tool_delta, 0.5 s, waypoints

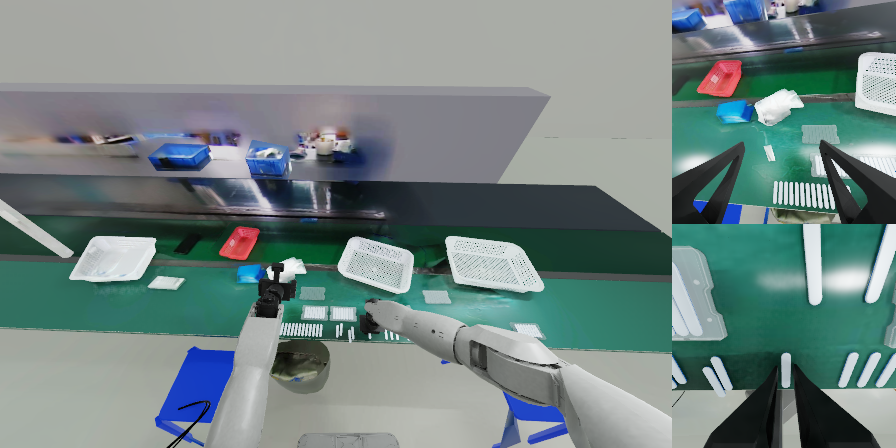R 149 999 342, 1 100 0, 100 -1 -4, 18. L -222 762 446, -7 61 79, 99 12 -1, 90. Base. Camera 1012, 0 70 71, 100 0 0

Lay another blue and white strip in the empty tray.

R500499498500499500487 L500500500500500500499 B500500500
